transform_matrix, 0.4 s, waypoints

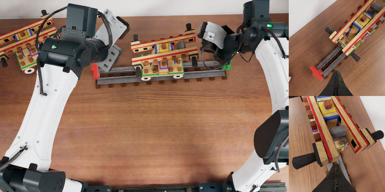R 443 -170 226, 34 58 -74, 93 -32 17, 0. L 402 113 298, 51 -34 -79, -64 -76 -8, 0. Camera 31 29 898, 35 0 -94, -3 -100 -1
right matrix: 0.141 0.931 0.336 0.443 0.751 -0.321 0.576 -0.170 0.645 0.171 -0.745 0.226; gripper: 0.000
left matrix: 0.578 -0.639 0.508 0.402 -0.549 -0.765 -0.337 0.113 0.604 -0.084 -0.792 0.298; gripper: 0.000

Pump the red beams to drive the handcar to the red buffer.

right matrix: 0.166 0.930 0.329 0.439 0.743 -0.337 0.579 -0.158 0.649 0.148 -0.746 0.219
